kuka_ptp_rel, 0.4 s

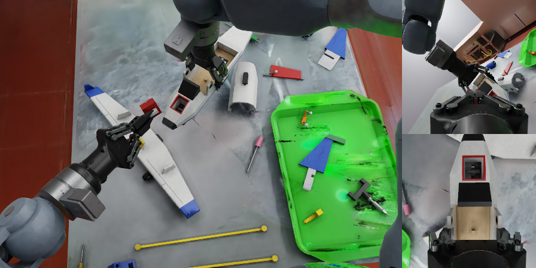R joints -127 -69 76 73 33 -3 -66, 563 -157 116, -2 -5 -100, 84 54 -4, 72. L joints 4 -21 47 -123 -19 -2 4, 462 5 241, 52 -83 -21, -63 -21 -75, 6. Camera 113 41 900, 38 -16 -91, -38 -92 0

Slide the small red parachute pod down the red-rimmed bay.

R: PTP_REL {A1 -0.02, A2 -0.06, A3 -0.11, A4 -0.02, A5 0.08, A6 0.06, A7 -0.02}
R: GRIP(31.1)
L: PTP_REL {A1 1.18, A2 -13.10, A3 -11.82, A4 2.09, A5 -33.32, A6 27.50, A7 -1.86}
L: GRIP(0.0)
